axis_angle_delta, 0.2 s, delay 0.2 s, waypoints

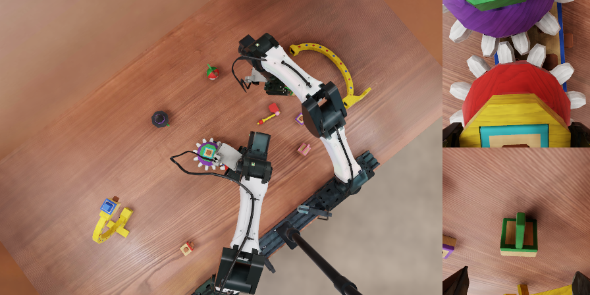R 377 -298 72, -38 -33 -87, 66 -75 0, 65. L 268 -6 108, 24 10 -97, 37 -93 -1, 56. Camera 253 65 1273, 7 -6 -100, -61 -79 0

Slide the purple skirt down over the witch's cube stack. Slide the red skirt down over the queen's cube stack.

right position: 0.0 0.0 -0.1; rotation: 0.36 0.90 0.25 0.6; gripper: 6.4
left position: 0.1 0.3 0.8; rotation: 0.51 0.71 0.49 0.6; gripper: 1.5
